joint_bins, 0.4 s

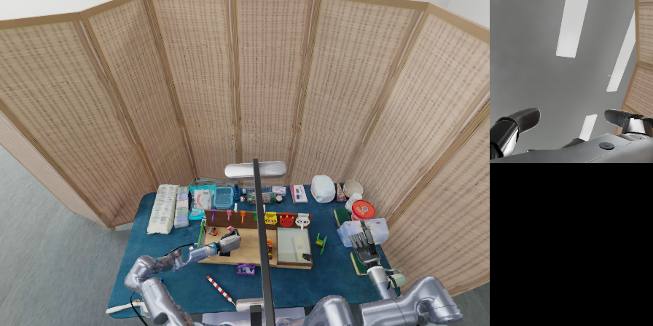R joints 7 -47 -3 -106 -87 86 150, 320 -452 397, 54 2 84, 82 -23 -52, 69, tips -16 85 133, -23 146 135, -28 81 85, -45 82 78, -63 85 73. L joints -50 -82 -11 -71 123 47 59, 459 88 122, 77 1 -64, -7 -99 -9, 12, tips -6 95 114, 14 113 144, 16 84 79, 34 90 74, 51 88 66. Camera -105 22 1252, 69 -2 -73, -5 -100 -2

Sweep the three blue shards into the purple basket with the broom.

128 128 128 128 128 128 128 177 128 128 128 128 128 128 128 128 128 128 128 128 128 128 128 125 123 131 149 131 139 115 0 128 128 128 128 128 128 128 128 128 128 128 128 128 128 128
